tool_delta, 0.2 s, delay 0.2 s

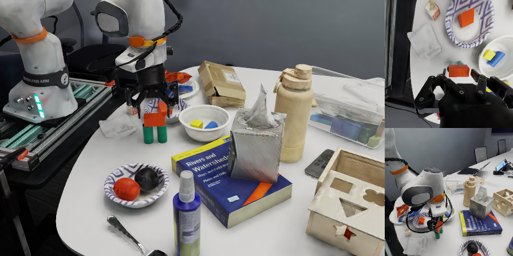R -109 491 877, 0 100 5, 100 -1 5, 77. Camera 577, 0 52 86, 100 0 0

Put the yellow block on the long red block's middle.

R512540458502502488490
